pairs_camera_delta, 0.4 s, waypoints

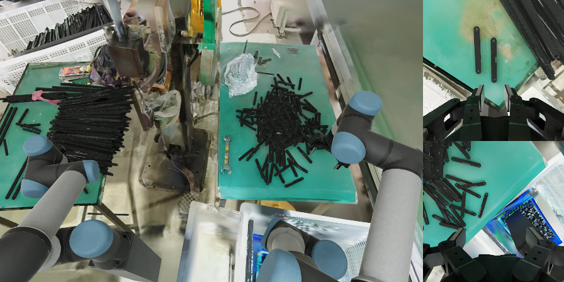R 402 62 900, -1 56 83, 69 60 -41, 85. L -571 170 1066, -1 54 84, 77 -53 35, 29. Camera 1101, 1 -54 -84

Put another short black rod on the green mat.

R: position x=+0 y=+0 z=+0 | L: position x=+179 y=-54 z=-11 rotation rx=+0.2 ry=+1.8 rz=+2.9 grip=+3
